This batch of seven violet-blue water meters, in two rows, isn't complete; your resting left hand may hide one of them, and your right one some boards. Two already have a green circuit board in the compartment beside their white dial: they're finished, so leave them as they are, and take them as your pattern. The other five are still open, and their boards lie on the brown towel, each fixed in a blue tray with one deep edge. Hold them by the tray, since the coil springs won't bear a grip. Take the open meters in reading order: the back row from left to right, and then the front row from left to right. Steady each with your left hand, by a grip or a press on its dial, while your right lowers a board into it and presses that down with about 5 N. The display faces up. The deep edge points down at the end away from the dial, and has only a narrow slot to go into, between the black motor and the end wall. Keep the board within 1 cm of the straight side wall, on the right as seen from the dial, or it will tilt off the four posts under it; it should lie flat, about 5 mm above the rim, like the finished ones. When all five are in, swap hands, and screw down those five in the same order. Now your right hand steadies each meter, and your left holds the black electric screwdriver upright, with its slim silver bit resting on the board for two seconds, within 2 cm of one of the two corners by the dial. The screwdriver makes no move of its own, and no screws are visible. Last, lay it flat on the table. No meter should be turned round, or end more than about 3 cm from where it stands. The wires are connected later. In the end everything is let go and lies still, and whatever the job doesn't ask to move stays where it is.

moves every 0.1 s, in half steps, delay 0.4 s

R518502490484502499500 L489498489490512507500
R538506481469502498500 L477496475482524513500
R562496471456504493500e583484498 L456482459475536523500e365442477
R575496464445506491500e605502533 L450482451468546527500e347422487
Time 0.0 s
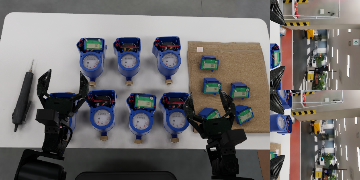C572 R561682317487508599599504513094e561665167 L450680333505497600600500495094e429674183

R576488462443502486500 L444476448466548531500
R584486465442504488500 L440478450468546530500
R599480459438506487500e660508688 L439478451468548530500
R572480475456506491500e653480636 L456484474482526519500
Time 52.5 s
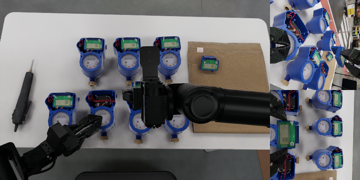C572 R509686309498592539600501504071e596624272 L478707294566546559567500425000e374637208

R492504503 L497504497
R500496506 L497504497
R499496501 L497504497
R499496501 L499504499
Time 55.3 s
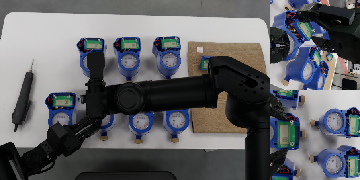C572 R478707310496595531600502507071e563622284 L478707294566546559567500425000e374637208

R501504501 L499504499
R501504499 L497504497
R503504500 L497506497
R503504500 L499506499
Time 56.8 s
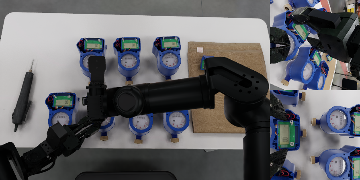C572 R478711310497595531600501506071e562622284 L478707294566546559567500425000e374637208

R499478499500500500494 L499506499
R497464500500500500494 L499506499
R497472503500500500474e497476506 L499504499
R497488503500500500477e494480506 L497504497
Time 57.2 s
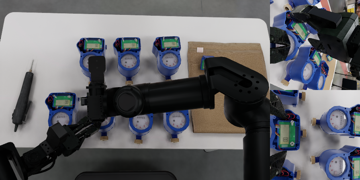C572 R478711310497595531600501507079e562622284 L477707294566546559566500425000e374637208

R501504499501500499482 L497506497
R504514496500500500493 L497506497
R506514494 L499504499
R508512491 L499504499
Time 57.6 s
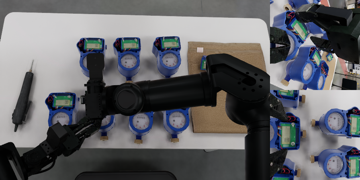C572 R478707310497595530600501507065e562620285 L478707294566546559567500425000e374637208

R506506494 L497504497
R504506496 L497506497
R504506496 L499506499
R504506496 L499504499
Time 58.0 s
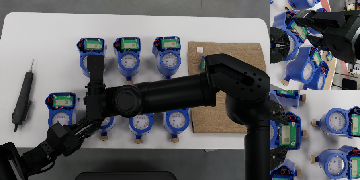C572 R478709310497595531600501507053e562619285 L478707294566546559567500425000e374636208

R504506496 L497504497
R504504496 L497506497
R504504496 L499506499
R504504496 L500504497
R504504496 L497504497
R501504496 L497506497
R501504496 L499506496
R503504497 L500504497
R503504497 L499504499
R501504496 L499506499
R501504496 L500506497
R501504496 L497504497
R501504496 L497506497
R501504496 L497506497
R501504496 L499504496
R501504496 L497504497
R503472497 L499478496
R504438499 L500450494
R537426522507502501506 L545442494503508497500
R570434540513502501506 L588448493507512493500
R611458550514504500505 L623458494507512490500
R624466554517504500500 L639462493508514489500
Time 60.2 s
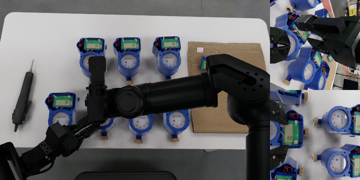C572 R479709308498596530600500507053e563619285 L477707293565548559567500426000e373635208

R635478554517506500508 L650460493507516487500
R632482551517504500507 L647464493507516490500
R635488551517504500506 L644464493508516489500
R635488554517504500500 L643468491507516490500e599578536
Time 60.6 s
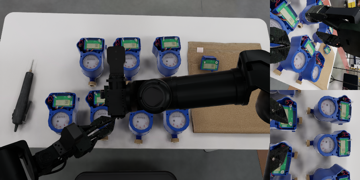C572 R496698314499593536600500505058e579612282 L493702290570547554561500421000e379645210

R638490554516506498508 L613474493506514491500e584558529
R636488555516506498508 L588472496506510491500
R635496554517506500506e570508423 L542484502504504496500
R638504557518506498500e561516423 L518484504
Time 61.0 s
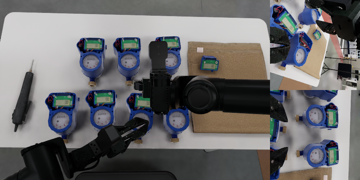C572 R523697324500589545600499503065e601608272 L521698288578541548552499415000e396664215

R632530551516506498508 L503486506
R626548551516506498508 L503484506
R618576543513506498506 L504484504
R611590536510506498500 L504484504
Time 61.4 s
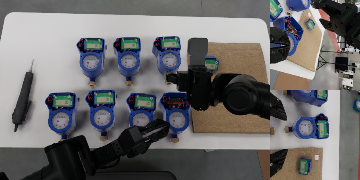C572 R550698333501584554600498500072e616608258 L535697286581538543547499412000e407672219

R587578529507506499500 L504486504
R568558525506504497500 L501492504
R528524519e497522497 L500494503
R511502511e500514494
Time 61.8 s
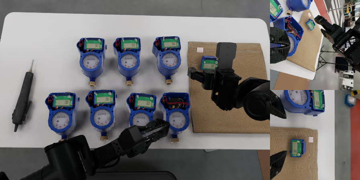C572 R574710342503578562600498497079e621612249 L535696287582538543547499412000e407672219

R500486514
R502486516
R502488513
R500488514
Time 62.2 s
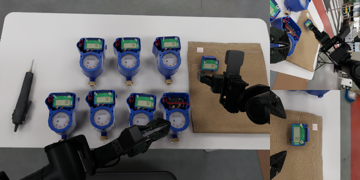C572 R585721344505577563600497496079e621617248 L535695287582537544547500412000e407672219

R499490510
R499494507
R499496504
R499496504
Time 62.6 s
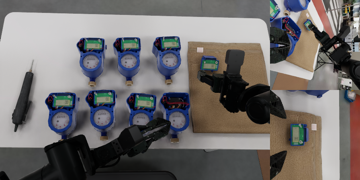C572 R585721345505577563600498495079e621617248 L535695287582537544547500412000e407672219

R500496503
hold
hold
hold
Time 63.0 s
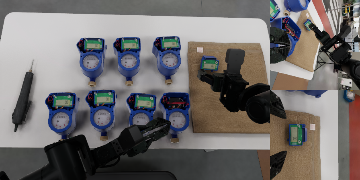C572 R585720345505577564600497495079e621617248 L535695287582537544547500412000e407672219

R502512510511500500500
R502522521521500498500
R502542516524500498500
R502546518524500498500
R504546516520500500500
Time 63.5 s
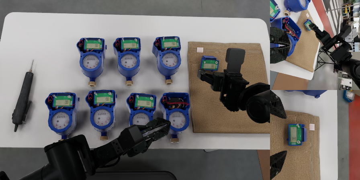C572 R585719347505575566600498495079e620618248 L535695287582537544547500412000e407672219

R503542514516498498500
R504536513508500497500
R503534508
R501518504500500500480
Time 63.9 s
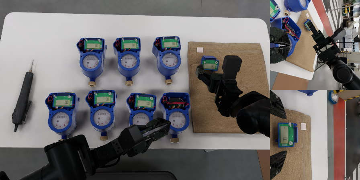C572 R585724353505561579600498495079e617625250 L535695287582537544547500412000e407672219

R503508500499500501480
R501504499499500501483
R501504499500500500489
R501502499500500500489
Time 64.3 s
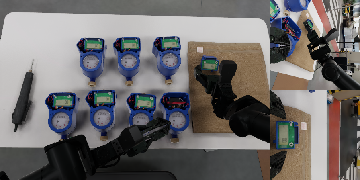C572 R585729356506556583600497495078e613631252 L535695287582537544547500412000e407672219

R500504497500500500489
R500504497
R500502497
hold
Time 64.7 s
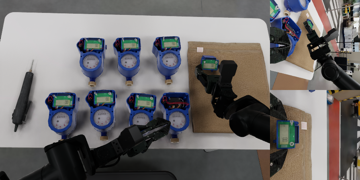C572 R585730357505556583600498495071e613631252 L535695287582537544547500412000e407672219

hold
R500472497 L517518508
R500442497 L533536518
R493394493497500500490 L547554524
R484364485493500501490 L550558526
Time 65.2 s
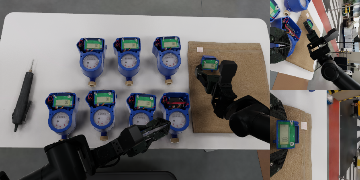C572 R586730357505556583600498495071e614631252 L535695287582537544547500412000e408672219

R467358465484498504490 L533548515
R457370444479496504490 L516536504
R441406423473494505490e528460452 L504526499
R438438412470496505490e515478467 L499520496
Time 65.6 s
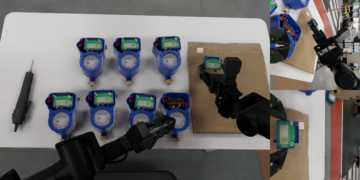C572 R585719353506560580600496495071e619623248 L542701291582536544548500412000e413674221

R434468402465496505490 L499512496
R437484399463494503490 L499510496
R437484402466494503490 L499510496
R435488400466494503490 L499510496
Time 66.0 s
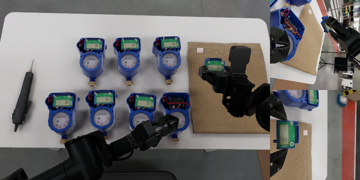C572 R577700338504575566600497497071e626612239 L545707293582537544548500412000e417676222

R445490421472494503490 L499510496
R460490444479496502490 L499510496
R480492475490498502490 L499510496
R490494496 L499508496
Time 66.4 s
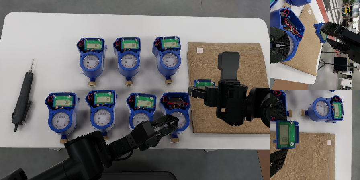C572 R565698315500590543600499500071e626609238 L545707293582536544548500412000e417676222

R499494504 L499508496
R500494506 L499508496
R500494506 L499508496
R500496503 L499508496
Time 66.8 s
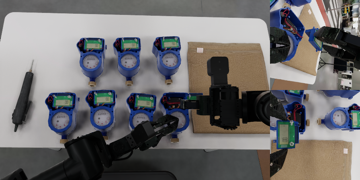C572 R558697304498595530600501503071e625609241 L545707293582536544547500412000e417676222

L499508496
L499508496
L499508496
L499508496
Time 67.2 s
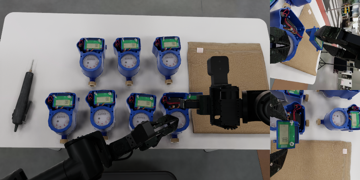C572 R558697305498595530600501503071e625609241 L545707293582536544548500412000e417676222

L499508496
L499508496
L499508496
R477504506 L499508496
R458506512 L499508496
R441512512 L499508496
R439516513499498499490 L499508496
R459528508 L499508496
R483538503 L499508496
R500540503 L499508496
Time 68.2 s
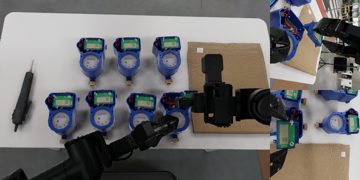C572 R553697307498595531600501503071e623609245 L545707293582536544548500412000e417676222

R500536503 L499508496
R503530503 L499508496
R501528499 L499508496
R503526497 L499508496
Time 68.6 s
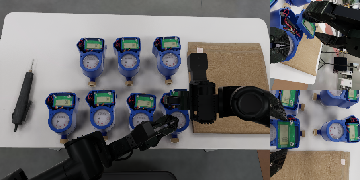C572 R546701309498595531600501504071e619612252 L545707293582536544548500412000e417676222

R503524494 L499508496
R503528494e497520497 L497508497
R500532497e496524499 L497508497
R500522497 L497508497
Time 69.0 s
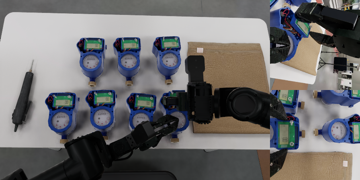C572 R546706309498595531600501504071e618614254 L545707293582536544547500412000e417676222

R500508500 L497508497
R500504500 L497508497
L497508497
L497508497
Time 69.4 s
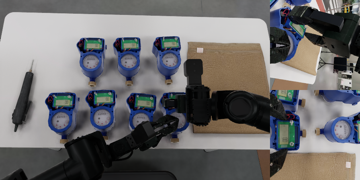C572 R546711309498595531600501503071e617617253 L545707292582536544547500412000e417676222

L497508497
L497508497
L497508497
L497508497
L497508497
L497508497
L497508497
L497508497
R501500499500498500514 L497508497
R501498499500498500509 L497508497
R501494499500500500507 L497508497
R501492501 L497508497
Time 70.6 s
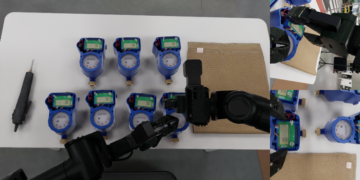C572 R546712309498595531600501504071e617617253 L545707292582536544547500412000e417676222

R499478501500500500494 L497508497
R499464501500500500494 L497508497
R496472504503500500474 L497508497
R496488504503500500477 L497508497
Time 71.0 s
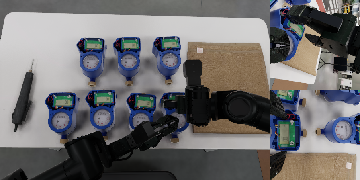C572 R546712309498595530600501504079e617617253 L545707292582536544547500412000e417676222

R500504497500500500482 L497508497
R500512494500498500493 L497508497
R501516490 L497508497
R503516486 L497508497
